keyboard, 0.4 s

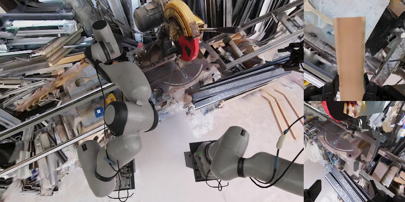R 622 809 473, -65 71 29, 41 0 91, 89. L -254 1018 566, -2 100 -2, 54 2 84, 47. Camera 1195, -1 96 29, 100 1 0

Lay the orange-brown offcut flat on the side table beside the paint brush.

L> a46 f7 w30 e16 x40
